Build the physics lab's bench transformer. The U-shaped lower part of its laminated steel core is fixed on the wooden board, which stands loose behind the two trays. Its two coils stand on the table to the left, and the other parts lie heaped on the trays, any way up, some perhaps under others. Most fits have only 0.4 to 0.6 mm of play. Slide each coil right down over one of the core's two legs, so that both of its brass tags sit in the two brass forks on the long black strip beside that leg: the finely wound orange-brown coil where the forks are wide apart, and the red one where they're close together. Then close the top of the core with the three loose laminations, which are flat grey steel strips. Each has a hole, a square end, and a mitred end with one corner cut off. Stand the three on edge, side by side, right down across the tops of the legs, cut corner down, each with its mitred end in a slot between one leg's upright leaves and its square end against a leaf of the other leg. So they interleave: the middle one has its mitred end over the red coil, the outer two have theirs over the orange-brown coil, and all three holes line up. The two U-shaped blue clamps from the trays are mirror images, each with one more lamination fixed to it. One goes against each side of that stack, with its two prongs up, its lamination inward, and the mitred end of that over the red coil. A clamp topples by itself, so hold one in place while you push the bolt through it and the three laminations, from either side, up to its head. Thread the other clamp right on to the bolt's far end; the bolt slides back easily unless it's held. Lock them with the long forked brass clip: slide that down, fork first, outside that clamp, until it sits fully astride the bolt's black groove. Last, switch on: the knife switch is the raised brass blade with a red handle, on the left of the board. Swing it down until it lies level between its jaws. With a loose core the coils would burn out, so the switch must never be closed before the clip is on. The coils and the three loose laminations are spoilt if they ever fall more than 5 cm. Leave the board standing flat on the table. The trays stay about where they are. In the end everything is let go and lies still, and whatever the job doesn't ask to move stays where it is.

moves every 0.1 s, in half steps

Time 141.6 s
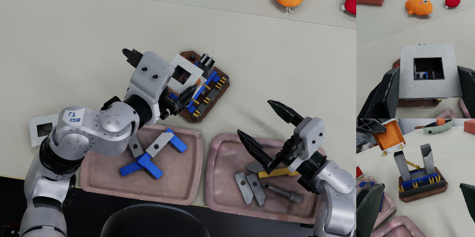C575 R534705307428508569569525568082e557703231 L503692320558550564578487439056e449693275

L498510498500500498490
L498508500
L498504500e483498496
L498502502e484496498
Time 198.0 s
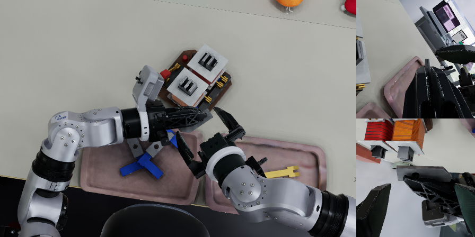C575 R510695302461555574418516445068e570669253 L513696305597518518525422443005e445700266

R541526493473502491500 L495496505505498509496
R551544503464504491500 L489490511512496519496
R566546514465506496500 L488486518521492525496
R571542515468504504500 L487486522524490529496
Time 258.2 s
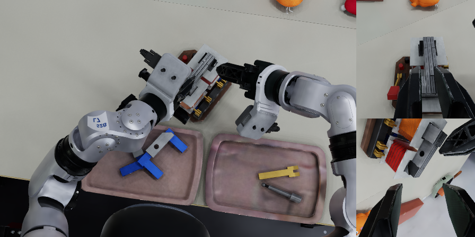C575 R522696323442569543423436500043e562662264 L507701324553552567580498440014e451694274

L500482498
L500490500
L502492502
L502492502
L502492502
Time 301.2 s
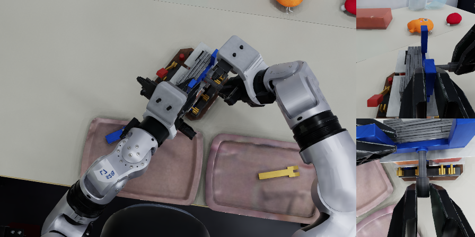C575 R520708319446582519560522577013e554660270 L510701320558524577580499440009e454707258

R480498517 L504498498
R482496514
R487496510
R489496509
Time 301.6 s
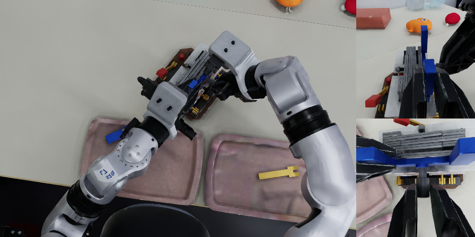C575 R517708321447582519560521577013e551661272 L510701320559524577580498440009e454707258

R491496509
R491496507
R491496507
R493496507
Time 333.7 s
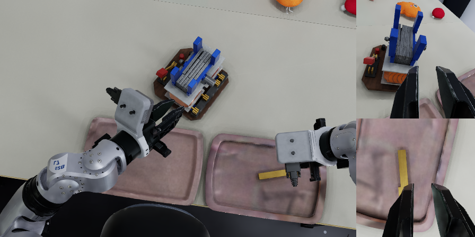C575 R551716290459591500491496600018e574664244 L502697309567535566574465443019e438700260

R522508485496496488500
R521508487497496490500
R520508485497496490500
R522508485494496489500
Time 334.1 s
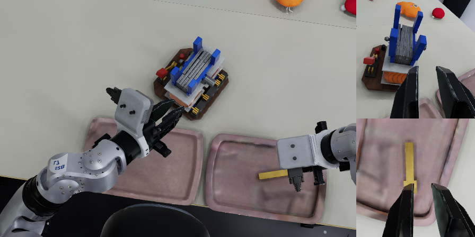C575 R553717288463593498486497599018e574663244 L502697309567535566574465443019e438700260

R524508483494496487500
R524508483494496489500
R519508488497498490500
R513506492497502494500
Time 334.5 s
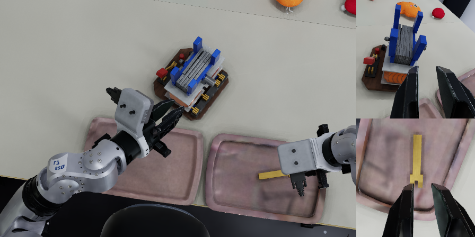C575 R555717286467594495482499598018e574663243 L502697309567535566574465443019e438700260

R511506494
R511506494
R512506496
R512506496
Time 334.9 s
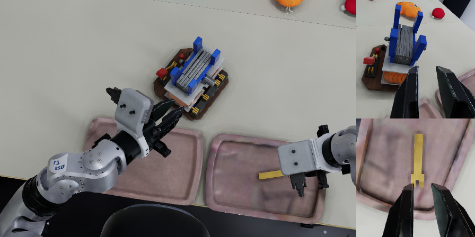C575 R555717286468595495483499598018e574663243 L502697309567535566574465443019e438700260

R510504497
R508504497
R504502498
hold
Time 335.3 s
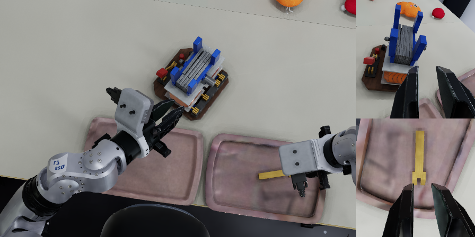C575 R556718286469595495484500599018e574663243 L502697309567535566574465443019e438700260

hold
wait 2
R494522497
R487544496
R481552496
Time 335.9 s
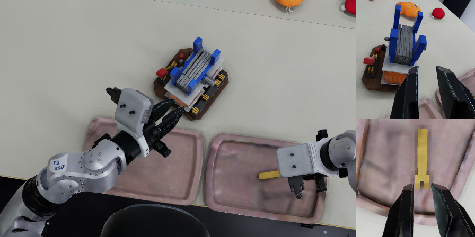C575 R555722285469595494485501599018e574664243 L502697309567535566574465443019e438700260

R482546498
R486534500
R490526499
R492518499
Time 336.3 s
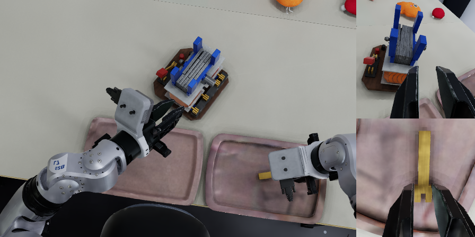C575 R553727285469595494485501599018e574667244 L502697309567535566574465443019e438700260

R490520499
R492518497
R492518497
R491518495498502500482
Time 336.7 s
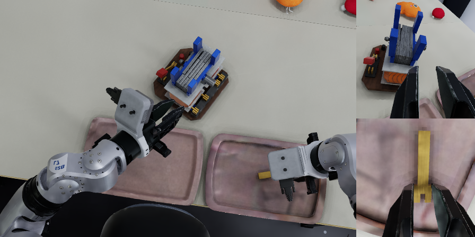C575 R553727285469595495484500599018e574667244 L502697309567535566574465443019e438700260

R491518495498502500482
R491518495498502500484
R495518495
R496516497
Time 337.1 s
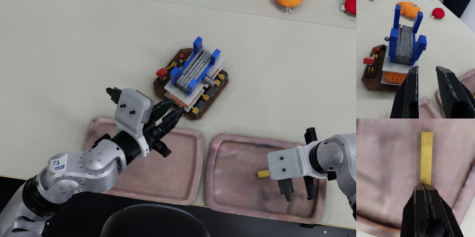C575 R553727285469595495484500599000e574667244 L502697309567535566574465443019e438700260

R495516495
R495516495
R495504495
R495490495
R495478495
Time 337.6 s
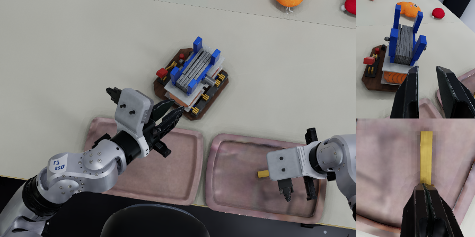C575 R553727285470595495485500599000e574666244 L502697309567535566574465443019e438700260

R496468497
R492472503
R493484505
R493492505
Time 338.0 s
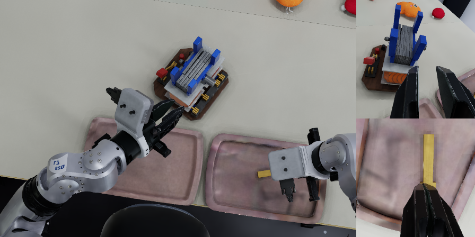C575 R553724284470595494485501599000e574665243 L502697309567535566574465443019e438700260

R495494505
R495494505
R493494505
R495496505
R496498502
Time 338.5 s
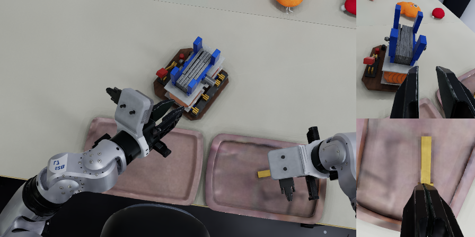C575 R552723284470595495485500599000e574664243 L502697309567535566574465443019e438700260

hold
R506490503500498502514
R514480502500498502511
R521474503500500500519
R523472503500502500512
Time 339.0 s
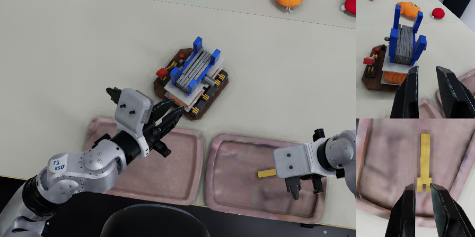C575 R554720285469595495484501599018e574664243 L502697309567535566574465443019e438700260

R514482502500502500507
R508492501
R504498499
R504498501
R504498501
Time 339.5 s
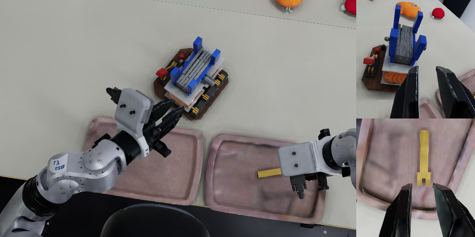C575 R556718285469595495485501599022e574663242 L502697309567535566574465443019e438700260

hold
hold
hold
R490528501
R480550505500498500500
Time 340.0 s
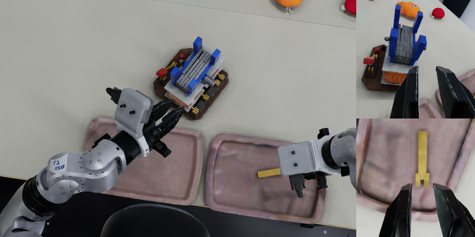C575 R554720286468595495485500599022e574664243 L502697309567535566574465443019e438700260

R484548502
R492542497
R496540497
R493536495
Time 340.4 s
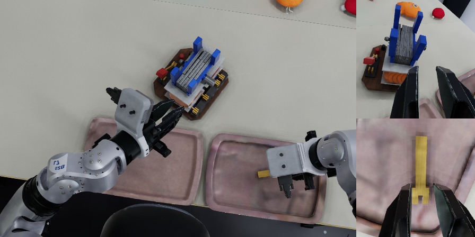C575 R552727286468594495484500599022e573667245 L502697309567535566574465443019e438700260

R495526495
R499516494
R499512494
R501508494498498498478
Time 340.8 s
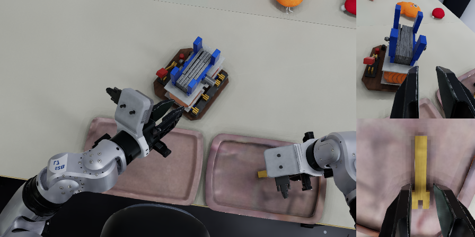C575 R551728286468595495485499599017e573668245 L502697309567535566574465443019e438700260

R501508494498500498478
R501508494498500498490
R501508494498500498489
R501508494498500498489
R501494494
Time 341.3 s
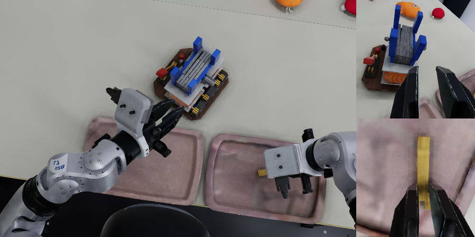C575 R551728286468595496484499599011e573668245 L502697309567535566574465443019e438700260

R501480494
R499468496
R496460502
R495470505
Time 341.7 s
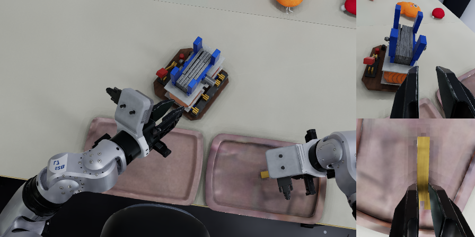C575 R552725285470595494485501599011e574666244 L502697309567535566574465443019e438700260

R495482505
R495490507
R497490506
R497490506
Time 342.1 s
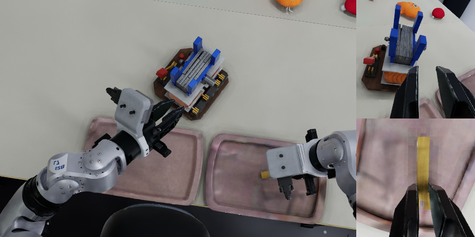C575 R552724285470595494485502599011e574665244 L502697309567535566574465443019e438700260

R497490506
R497492504
R498496502
hold
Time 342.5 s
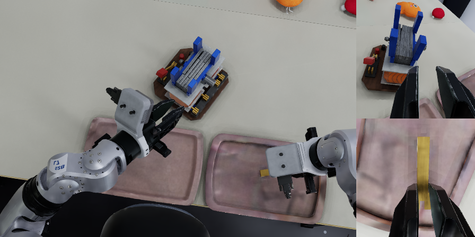C575 R552723286469595495485501599012e574665244 L502697309567535566574465443019e438700260

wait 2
R477488511505504507490 L485504492499500494500
R454478520510508515490 L472510484500498486500
R435468527515512522490 L462502485499498480500
R429466529517514524490 L464488489501498478500
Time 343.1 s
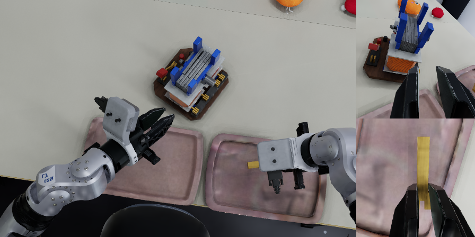C575 R544719289461592502490493599011e574665244 L497699306569531565572457445019e434702251

R439470526515514520490 L471482494502498482500
R439470526515514520490 L469478494501500478500
R433468527515514522490 L461472495499500474500
R439472524513512521490 L463474495497500474500
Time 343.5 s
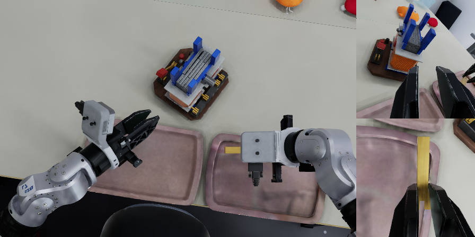C575 R533714293450586514500484599012e573665245 L490697305572523566566447446019e430701244

R437470524513512521490 L464466501499500474500
R433468529515514520490 L460462505500500472500
R439470524514512518490 L463466507501500474500
R441470526515512520490 L467468510501500478500
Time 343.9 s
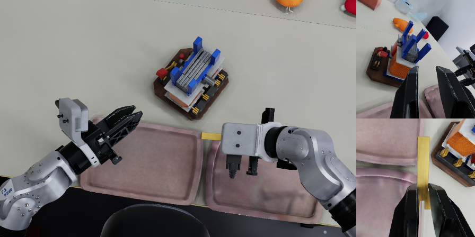C575 R522709298442577525510476597012e572666248 L484691305575511565556437446019e428699240

R435468529515514522490 L471468512503500479500
R441470526515512520490 L475472511502500482500
R441468526514512518490 L485484506501500490500
R437466528517514520490e480534529 L492494501
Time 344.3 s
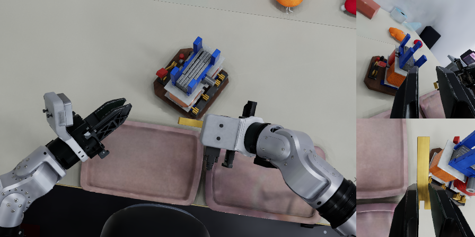C575 R511703303435567536520470593012e570669252 L481687307576504565551434445019e427698240

R441468524514512518490e480534529
R451468525514512518490
R457472526514512516490
R454474522512510515490
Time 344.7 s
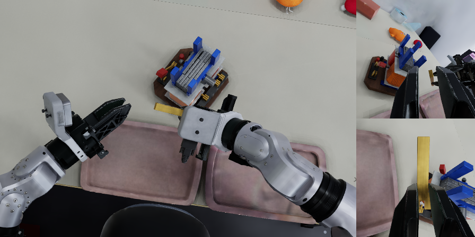C575 R502699306431557544529466589012e567674256 L481687307576504565551434445019e427698239

R462478519512510513490
R479484511507506507490
R483486508507504505490
R481488509507504505490
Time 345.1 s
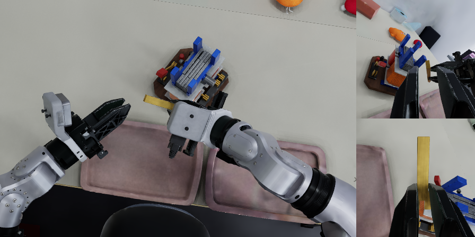C575 R497696309431552550536464586012e564676259 L481687307576504565551433445019e427698239

R477486509507504507490
R481488509507502505490
R483488508507502505490
R483488508507502505490
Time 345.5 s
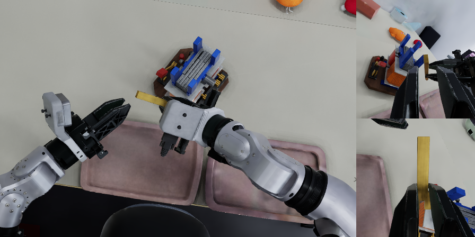C575 R494695310430548552538463585012e562678261 L480687307576504565551433445019e427698239

R483490508505504505490 Le508508501
R487490508504504503490 Le508508501
R493492505
R496494502
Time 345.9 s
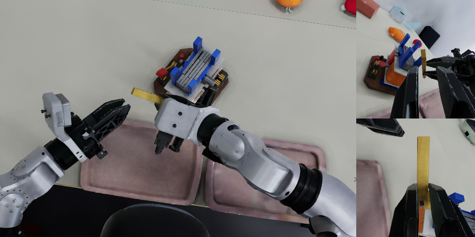C575 R493694311430546554540463584012e561679262 L480687307576504565550433445019e427699239

R496494502
R496494501
R496494501
R496496501
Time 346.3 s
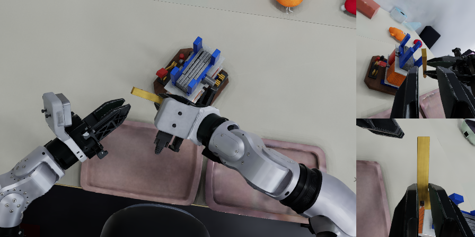C575 R493694311430546555541463584012e560679262 L481687307576504565551433445019e427699239

R496496501
hold
hold
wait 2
L509502509499502494500
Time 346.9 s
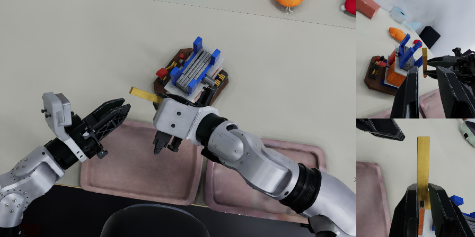C575 R492693311430545554540463583012e560679262 L480687307576504565551433445019e428699239

L518504518499502490500
L522506517498504488500
L520506512497502494500
L517506510
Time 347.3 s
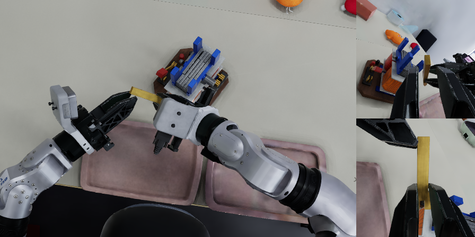C575 R492693311430545555540462583012e560679262 L483687310576500565547431445019e430701243

L517504508
L515504508
L515502508
L515502510
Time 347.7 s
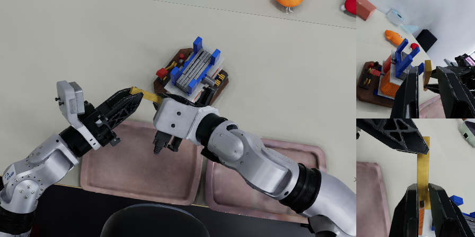C575 R492693311430545555540462583012e560679262 L486687312576500565547431445019e432702245

L511504505
L506504501
L504502499500502498481
L504502498500502498481
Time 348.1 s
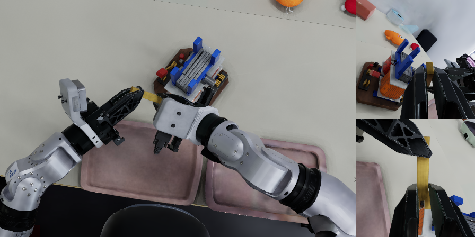C575 R492693311430546555540462583012e560679262 L486687312576500565547430445006e432702246

L504500498500502498493
L502500498500500500495
L502500498500500500495
L502500498500500500495
